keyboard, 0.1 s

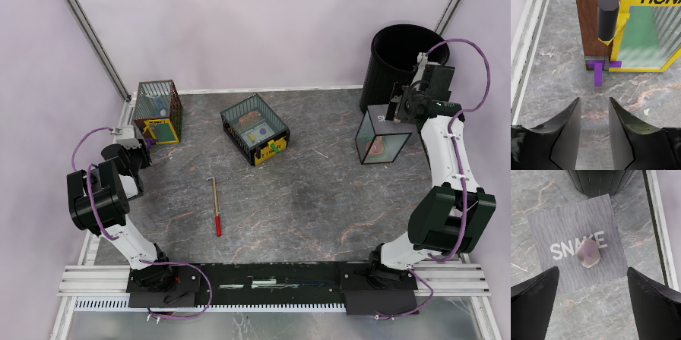R 398 707 588, 17 65 74, 98 0 -22, 70. L -429 874 595, -8 32 94, 100 -1 8, 26. Camera 949, -4 86 50, 100 4 0

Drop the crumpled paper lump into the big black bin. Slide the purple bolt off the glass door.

R> f7 w3 L> f7 w7 k1
